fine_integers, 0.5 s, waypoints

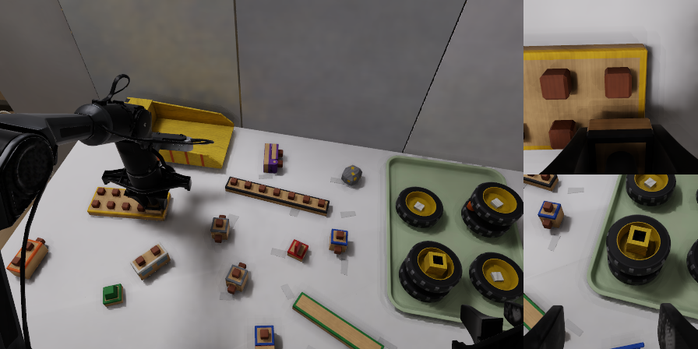R 199 -239 222, 69 23 -69, 30 -95 -2, 50. L 368 301 41, -2 0 -100, 13 -99 0, 31. Camera -20 -9 693, 61 14 -78, 22 -97 0
19901,-23924,22187,-27345,-4094,-11726,5042,36834,30066,4098,-31315,-2092,282,3058

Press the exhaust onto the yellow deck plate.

19621,-24181,21503,-27640,-4389,-11406,5052,36876,30066,3605,-31308,-1996,184,0
